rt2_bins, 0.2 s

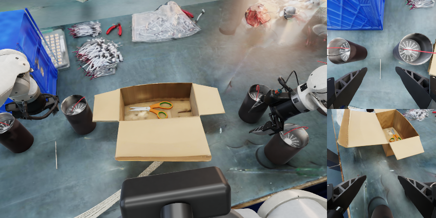R 360 -342 194, 16 54 -83, 95 -32 -3, 82. L 479 380 202, 19 14 -97, 19 -98 -10, 72. Camera -4 21 849, 57 -8 -82, -14 -99 0

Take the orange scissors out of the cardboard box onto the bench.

0 129 97 124 105 139 134 0 128 128 128 128 128 128 32
